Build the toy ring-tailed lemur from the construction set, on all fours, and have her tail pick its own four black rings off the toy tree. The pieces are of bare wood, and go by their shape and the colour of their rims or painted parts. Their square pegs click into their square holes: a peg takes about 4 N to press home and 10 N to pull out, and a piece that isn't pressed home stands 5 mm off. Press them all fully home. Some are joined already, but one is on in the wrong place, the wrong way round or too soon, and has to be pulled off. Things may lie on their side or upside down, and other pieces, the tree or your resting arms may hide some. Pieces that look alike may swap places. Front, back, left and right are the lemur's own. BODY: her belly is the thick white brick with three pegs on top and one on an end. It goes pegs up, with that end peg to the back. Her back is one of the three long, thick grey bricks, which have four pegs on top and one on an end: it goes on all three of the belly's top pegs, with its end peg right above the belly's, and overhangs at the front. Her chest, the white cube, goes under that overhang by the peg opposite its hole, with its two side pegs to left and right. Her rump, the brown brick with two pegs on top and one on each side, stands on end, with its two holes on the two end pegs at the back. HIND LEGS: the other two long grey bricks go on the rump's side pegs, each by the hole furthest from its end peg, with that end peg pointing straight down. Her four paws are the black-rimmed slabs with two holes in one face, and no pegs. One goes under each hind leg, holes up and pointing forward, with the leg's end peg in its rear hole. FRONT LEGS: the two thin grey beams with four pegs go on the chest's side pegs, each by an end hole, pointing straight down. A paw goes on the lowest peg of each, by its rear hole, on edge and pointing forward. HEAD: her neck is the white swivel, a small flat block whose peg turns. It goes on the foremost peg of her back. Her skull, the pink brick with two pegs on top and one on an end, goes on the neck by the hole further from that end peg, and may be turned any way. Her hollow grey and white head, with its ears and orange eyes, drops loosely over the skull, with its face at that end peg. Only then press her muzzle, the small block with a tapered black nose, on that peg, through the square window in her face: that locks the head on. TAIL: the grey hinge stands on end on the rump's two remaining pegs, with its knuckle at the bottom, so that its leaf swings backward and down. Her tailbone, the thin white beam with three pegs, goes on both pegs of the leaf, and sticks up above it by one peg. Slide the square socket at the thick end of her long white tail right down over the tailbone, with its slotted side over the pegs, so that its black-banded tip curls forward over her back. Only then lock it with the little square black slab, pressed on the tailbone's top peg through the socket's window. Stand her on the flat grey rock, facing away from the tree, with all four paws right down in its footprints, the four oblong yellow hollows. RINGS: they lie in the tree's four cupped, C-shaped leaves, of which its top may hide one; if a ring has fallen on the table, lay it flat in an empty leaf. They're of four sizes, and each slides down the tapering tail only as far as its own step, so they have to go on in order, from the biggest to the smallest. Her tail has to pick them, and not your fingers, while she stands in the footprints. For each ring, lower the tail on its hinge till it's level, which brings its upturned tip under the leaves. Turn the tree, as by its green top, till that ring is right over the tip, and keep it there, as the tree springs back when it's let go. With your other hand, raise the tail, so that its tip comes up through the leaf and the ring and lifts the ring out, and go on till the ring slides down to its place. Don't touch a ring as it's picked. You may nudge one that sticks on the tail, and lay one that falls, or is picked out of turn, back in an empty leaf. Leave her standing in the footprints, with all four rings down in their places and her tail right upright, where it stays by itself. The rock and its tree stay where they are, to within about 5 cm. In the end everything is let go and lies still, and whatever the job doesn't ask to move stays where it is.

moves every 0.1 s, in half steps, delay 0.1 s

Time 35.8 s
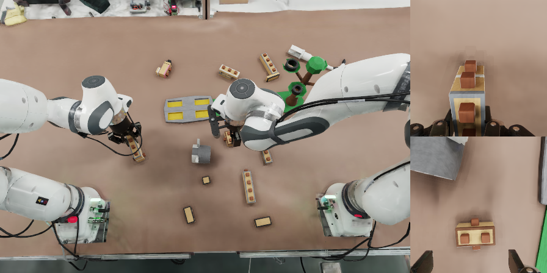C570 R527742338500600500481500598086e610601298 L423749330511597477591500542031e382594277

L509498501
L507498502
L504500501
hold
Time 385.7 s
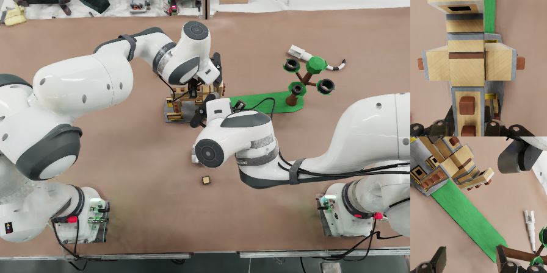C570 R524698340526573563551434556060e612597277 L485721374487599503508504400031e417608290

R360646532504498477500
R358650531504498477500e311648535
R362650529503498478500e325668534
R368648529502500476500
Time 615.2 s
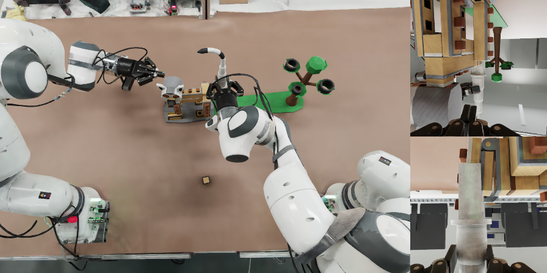C570 R515702382491525596400501490035e576637233 L459710390598500479521500598001e381619327

R491500499
R493500498
R493500498500500500528
R493500498500500500528
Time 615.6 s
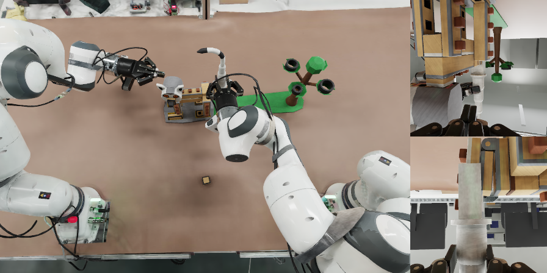C570 R515702382491525596400502490035e576637233 L459710390598500479521500598001e381619327

R493500498500500500528
R494498500500500500519
R501494502501502502507
R503492501
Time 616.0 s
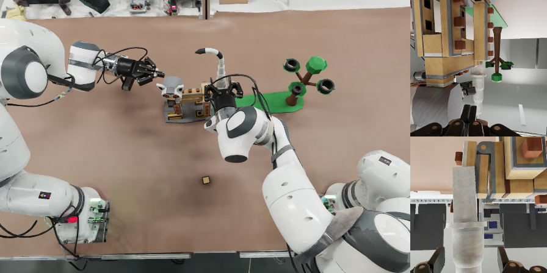C570 R514703381490525596401502489063e576638233 L459710390598500479521500598001e381619327

R504494501
R504494501
R504494501
R504494501
R504494501
R504496501
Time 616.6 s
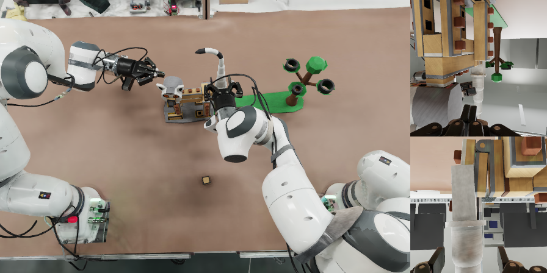C570 R514702381490524596401501490063e575638234 L459710390598500479521500598001e381619327

R504498499
hold
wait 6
R504494471
R506488447
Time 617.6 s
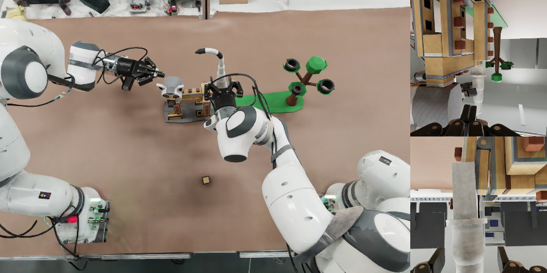C570 R514702382491524597400501490063e576637233 L459710390598500479521500598001e381619327

R510484428
R516486422
R523488430496500495500
R526492454496500495500
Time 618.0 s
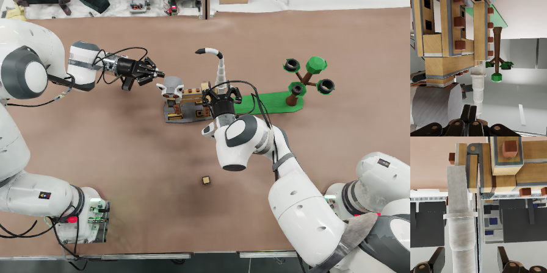C570 R512699373490523597401499490063e581633230 L459710390598500479521500598001e381619327

R526492467496502495500
R525492476496502495500e531470493
R522490477498502494500
R517490477
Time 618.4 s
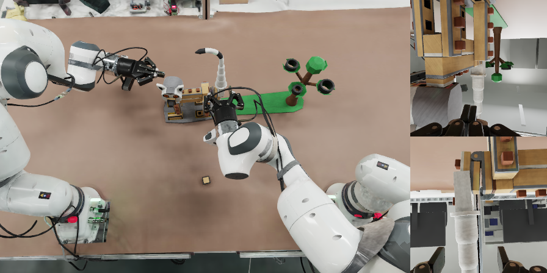C570 R514699368490523597400499490063e586630227 L459710390598500479521500598001e381619327

R516490475
R516490475
R517488477
R516490479
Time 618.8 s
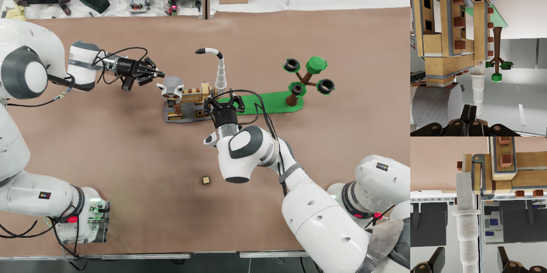C570 R514698365490524597400499490063e588628226 L459710390598500479521500598001e381619327

R516490486
R514492491e519484499
R513492495
R512494498
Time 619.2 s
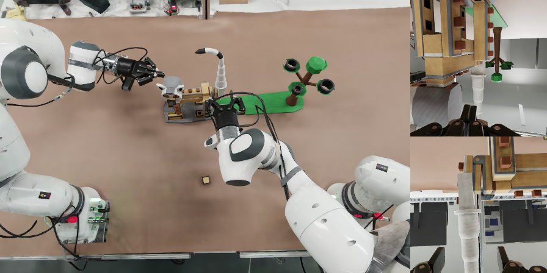C570 R514698363491524597400499491063e590627226 L459710390598500479521500598001e381619327

R512494498
R511494496
R509494497
R509492497
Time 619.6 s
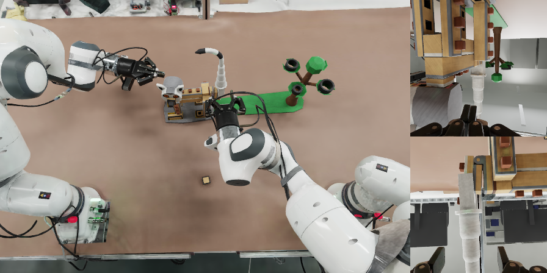C570 R515698363491524597400499491063e590626226 L459710390598500479521500598001e381619327

R509492497e517470517
R509492497e524448536
R507494495e531428557
R502498495e535418572
R498500494494496500500e537414584
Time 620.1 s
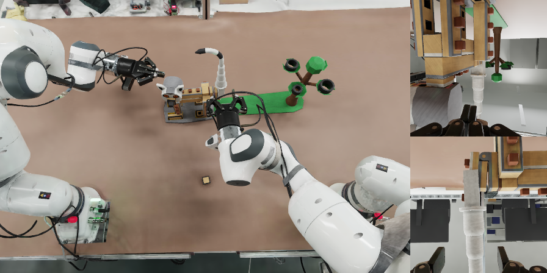C570 R516697363492522597400502492063e592622229 L459710390598500479521500598001e381619327

R494500496494496502500e536418593
R494500500494498502500e534424598
R495502504494498502500e533430601
R491500505494498502500e531438604
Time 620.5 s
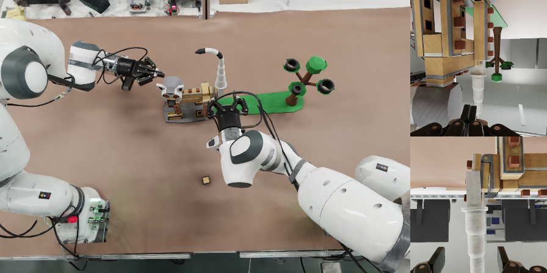C570 R517697362492523597400502492063e596612240 L459710390598500479521500598001e381619327

R490498508495498504500e532444605
R490496508495496504500e533450607
R490496508497496503500e533456607
R490496508e533462609
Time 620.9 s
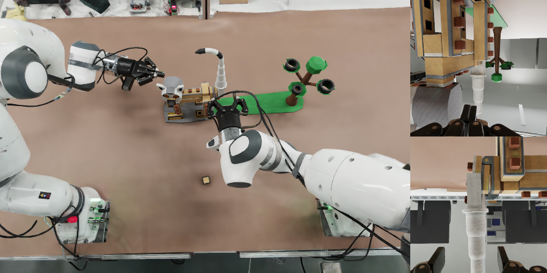C570 R517697362493523597400503492063e600604253 L459710390598500479521500598001e381619327

R491496505e533468609
R492494507e535474607
R495492508
R497494510
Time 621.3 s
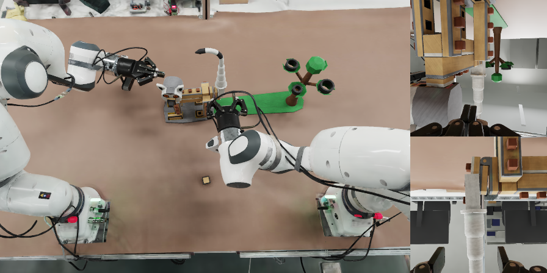C570 R516697362492524597400502492063e604600267 L459710390598500479521500598001e381619327

R498498507
R499506503
R497512499502496495500
R498514501502496493500
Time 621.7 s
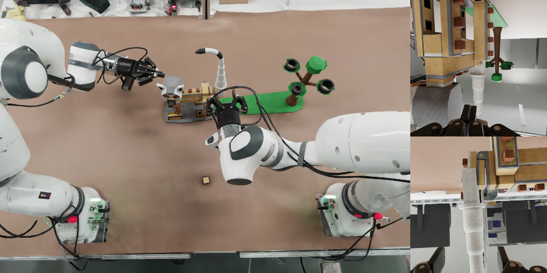C570 R516695363492525596400498492063e607598272 L459710390598500479521500598001e381619327

R499514503502496493500
R501514504502496493500
R501514504502496493500
R501516502501496496500
R500516500501498497500
R497524486498500511500
R497530474494504525500
R496544453487508545500
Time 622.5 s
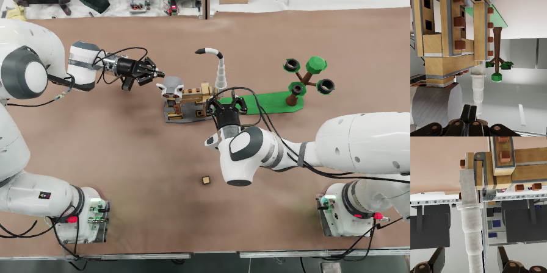C570 R515695361491525596400494493063e607598272 L459710390598500479521500598001e381619327

R498556435481514560500
R499566422475518573500
R499572411473522578500
R501574408469524579500
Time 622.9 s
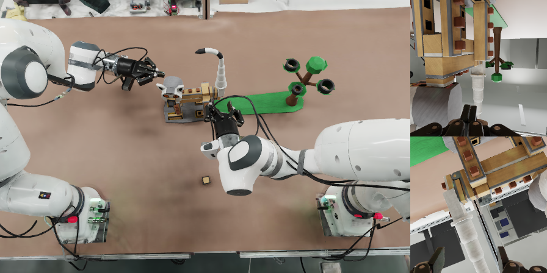C570 R513699353489530595408461501063e607598271 L459710390598500479521500598001e381619327

R501576408469526579500
R501576410469528579500
R502578412469532579500
R502578412469534577500
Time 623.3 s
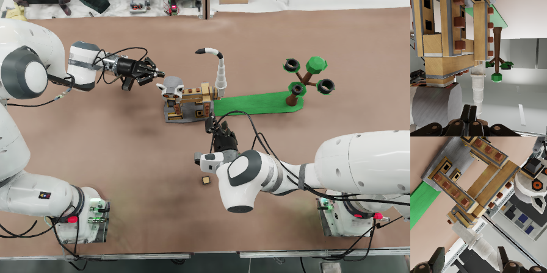C570 R511706339486538592436426521063e607598268 L459710390598500479521500598001e381619327

R500580413469536577500
R498582413468538576500
R498584413469540573500
R498586413471544572500
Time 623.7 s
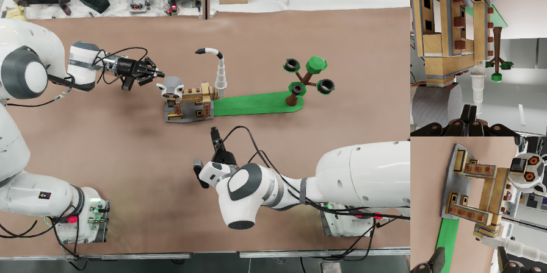C570 R510712325485547587478413543063e607599266 L459710390598500479521500598001e381619327

R496586414470546570500
R492586414470548570500
R486584416472548570500
R482582417472552570500
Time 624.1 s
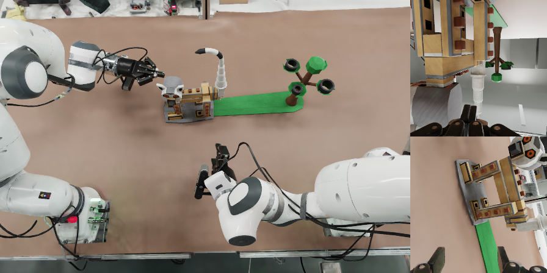C570 R510720311484556582524422558063e605600262 L459710390598500479521500598001e381619327

R482582415473554567500
R482584415473556565500
R482584415475558565500
R482586415474560563500
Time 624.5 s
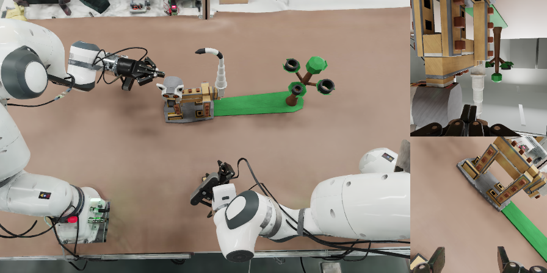C570 R508727297485563576566449556063e603602258 L459710390598500479521500598001e381619327

R482586417476560562500
R481588430477556555500
R481590443480552550500
R485586469485540535500
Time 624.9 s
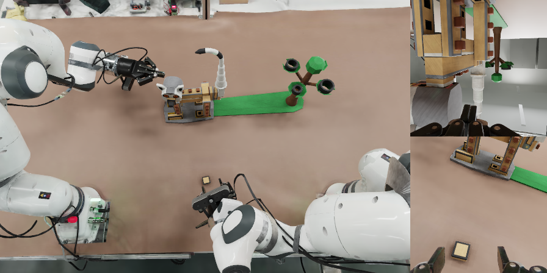C570 R506735283485569571591482537063e599605252 L459710390598500479521500598001e381619327

R486580490492530524500
R491568503496518512500
R493558509500510506500
R496548512501506502500
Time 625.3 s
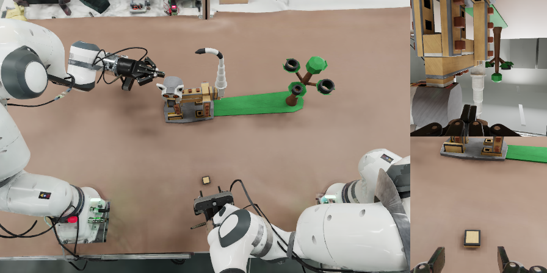C570 R505740280486571569597497524063e596608249 L459710390598500479521500598001e381619327

R496542512
R498540511
R498540511
R500540513
R500540513
R500540513
R500540513
R500540513
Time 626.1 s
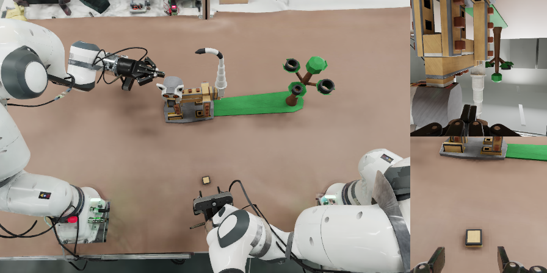C570 R504741280486571569597498523063e595609248 L459710390598500479521500598001e381619327

R500538513
R499530509
R498518505
R499508503
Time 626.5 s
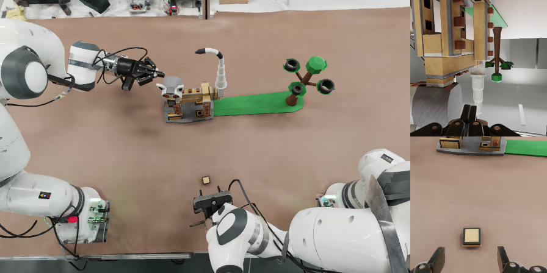C570 R504745281487571569598497522063e593611246 L459710390598500479521500598001e381619327

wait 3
R503502501
R503502501
R503502501
R503502501
R503502501
R503502501
R503502501
hold
hold
R497520516
R493536532500498500500
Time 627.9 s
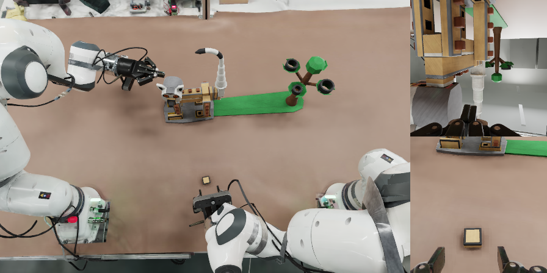C570 R504746281487571569598497521063e592612246 L459710390598500479521500598001e381619327

R489546546
R486546550501496502500
R484538544
R482522528503494503500
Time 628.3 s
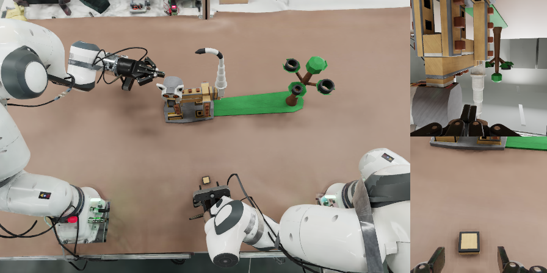C570 R504753287488572568598497521063e589614245 L459710390598500479521500598001e381619327

R482514519505494502500
R480508516505494502500
R482508515505496502500
R483508517503496503500
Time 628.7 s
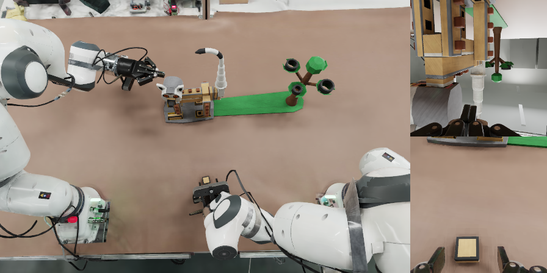C570 R503756290488572568598497521063e586617245 L459710390598500479521500598001e381619327

R483506517503496503500
R483506517503496503500
R483506517505494502500
R483506512505494502500
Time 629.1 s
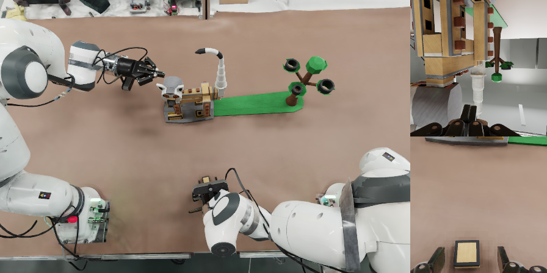C570 R502758292488573568598497521063e584618245 L459710390598500479521500598001e381619327

R484504510505494502500
R486502509504496505500
R486500507504496505500
R488496507503496503500
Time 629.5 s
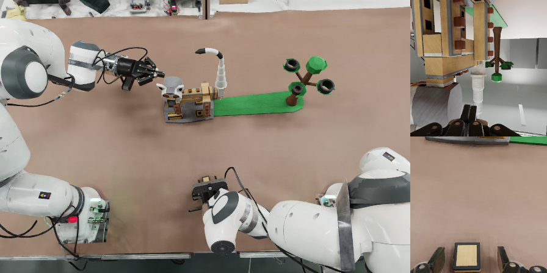C570 R502759293488572568598497521063e583619245 L459710390598500479521500598001e381619327

R487496505503496503500
R486494503503496503500
R488494502503496503500
R489494504505496502500
R489496504505496502500
R489496504505496502500
R489496504505496502500
R489494504503496503500
R491494503503496503500
R492494503
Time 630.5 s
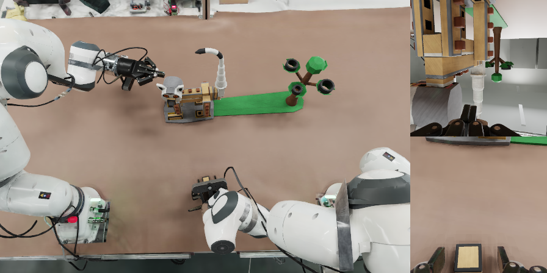C570 R502759294487572568598497521063e583620245 L459710390598500479521500598001e381619327

R492496503
R492496503
R492496503
R492496503
R492496503
R494496502
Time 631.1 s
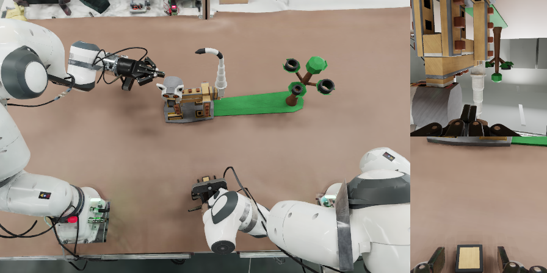C570 R501759294486572568598498522063e583620245 L459710390598500479521500598001e381619327

R496498501
hold
hold
R500498500
R499496498
R499498498
R500498500
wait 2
R500496500
R501492497501500502500
R501492497
R501492497
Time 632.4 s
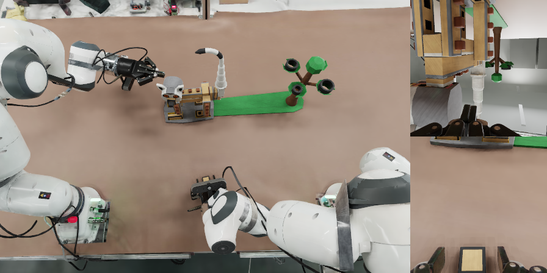C570 R500759294485571569597499523063e583620245 L459710390598500479521500598001e381619327

R501494497
R503494497
R503494497
R503494497
R503494497
R503494497
R503494497
R503494497
R503494497
R502494495
R504492494
R505494496
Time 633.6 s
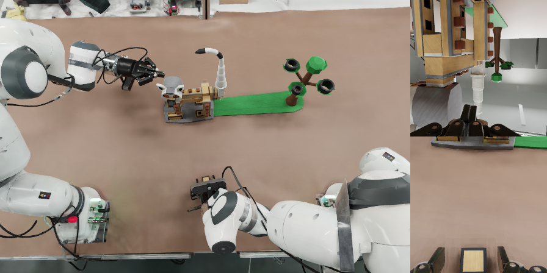C570 R500758294484571569597499523063e583620244 L459710390598500479521500598001e381619327

R506494498
R506494498
R506494500
R506494500
R506494500
R506496498
R506496498
R506496500
R508496499
R508496499
R508496499
R508496499
R508498499
R508498499
R509498501
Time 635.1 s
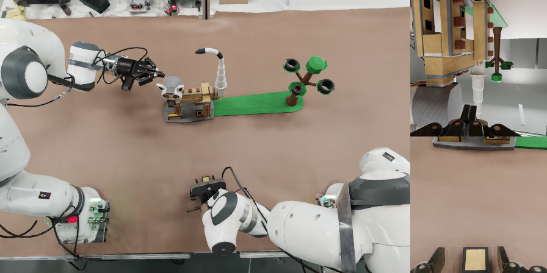C570 R499758294484571569597500523063e584619244 L459710390598500479521500598001e381619327

R509498501
R509498501
R509498501
R506498500
R504498501
hold
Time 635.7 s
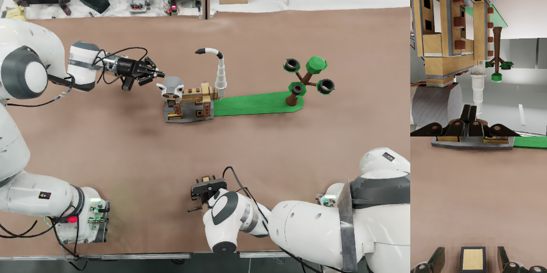C570 R500758294484571569597499523063e584619245 L459710390598500479521500598001e381619327

hold
R500500500502500499460
R500500500502500499460
R500502500500500500460
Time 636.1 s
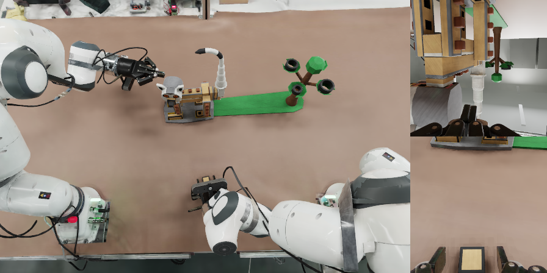C570 R501757294485571569597499523053e584619245 L459710390598500479521500598001e381619327

R500502500500500500460
R498502501500500500470
R498502501500500500470
R498502501500500500470
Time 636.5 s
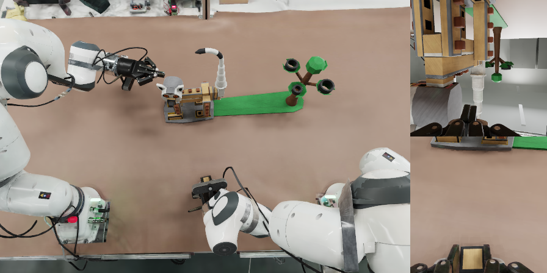C570 R501757294485571569597499523030e584619245 L459710390598500479521500598001e381619327

hold
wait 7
R498502501500500500514
R498502501500500500514
R498502501500500500514
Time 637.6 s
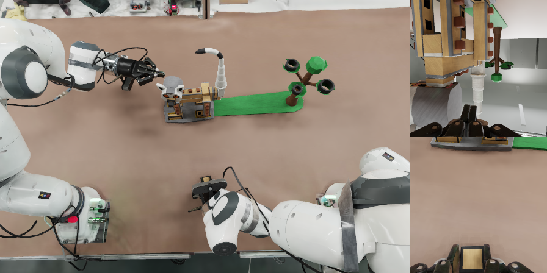C570 R501757294485571569597499523033e584619245 L459710390598500479521500598001e381619327

R498502501500500500508
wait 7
R500502500
R502504499
R502504499
R502506499
R502506499
R502506499
R502506499
R502506499
R502506499
R499504498
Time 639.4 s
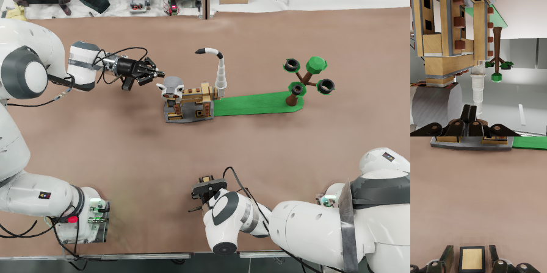C570 R501758294485571569597499523044e584619244 L459710390598500479521500598001e381619327

hold
hold
R499500496
R499500496
R499500496
R499500496
R499500496
R499500496
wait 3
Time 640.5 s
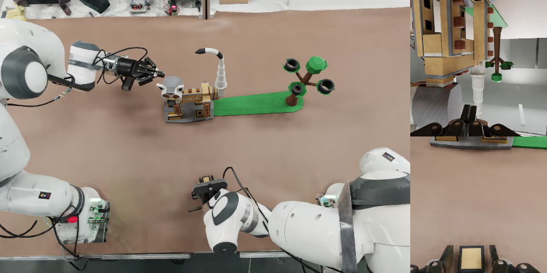C570 R501758294485571569597499523044e584619244 L459710390598500479521500598001e381619327

R499500498500500500460
R500500500500500500460
R500500500500500500460
R500500500500500500470
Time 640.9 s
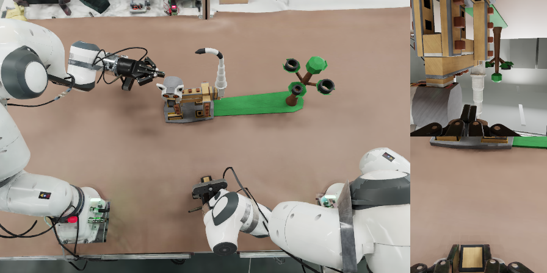C570 R501758293485571569597499523030e584619244 L459710390598500479521500598001e381619327

R500500500500500500470
R500500500500500500470
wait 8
R500496500 L498500501
R500494500 L494500500
R500478500 L482506492498504505500
R500460500 L470512481495508510500
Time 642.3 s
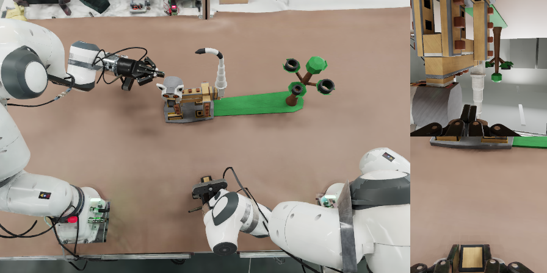C570 R501758293485571569597499523030e584619244 L459710390598500479521500598001e381619327

R505432507499502498490 L457530446489522523500
R509404514497506497490 L448542415483534534500
R531390540489520493490 L442548383477546549540
R555388559477532489490 L444546363475552560540
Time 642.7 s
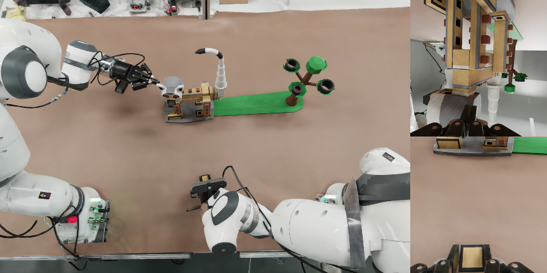C570 R499752295485570569598501521030e586616247 L452716381594509467532507594001e381618326

R583396581463548486490 L438536352478556568540
R599406596452558486490 L434524349484558572540
R604408598443564491490 L422508356491558574540
R604410592438566495490 L414498363500556575528
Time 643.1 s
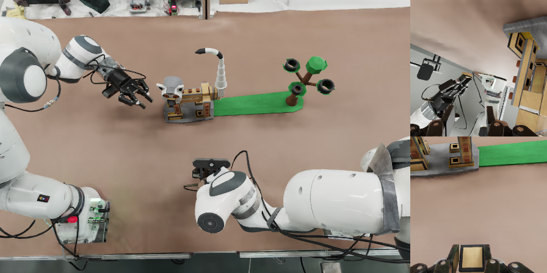C570 R508738307505580560600498495030e594607258 L442723360572532438554531578044e384614322

R596416578437566502490 L406482381508556574516
R585424565435564509490 L400472394516556573500
R570436558436562517490 L401458415524554572500
R556448554438560523490 L403448431532554569500
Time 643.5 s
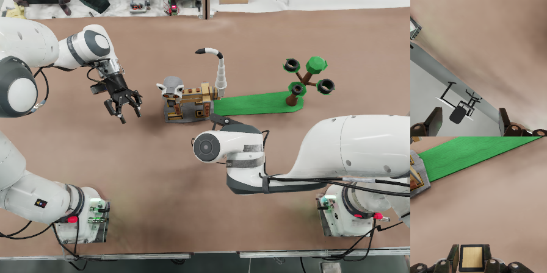C570 R521727322520594528591493459030e604600273 L427722342532553421562551560066e387606310

R542454557441560530490 L415438452541554566500
R533454560443558536490 L425432470546556562500
R523454570447558543490 L454434497555556557500
R517454577452558549490 L477438519559556551500
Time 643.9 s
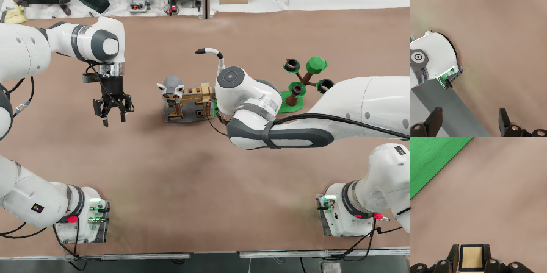C570 R528722334509599495573490433030e611597281 L414713336488570429560562551066e386598295

R513462589460558555490 L509442542565556544500
R510472598467558561490 L534446558569558539500
R514484614475558565490 L567442567573558531500
R521492627482558566490 L593434573575558524500
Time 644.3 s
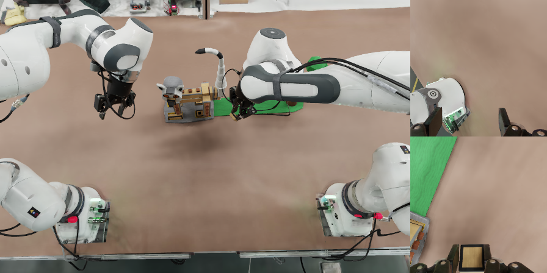C570 R530718350478595477549491413030e614597286 L415704341453579462561561551066e385595283

R525494638491556563490 L622424573576556515500
R526496648500556558490 L645416571576556509500
R505498626503544544490 L667424567572552499500
R484498602506534534490 L682436561566550495500
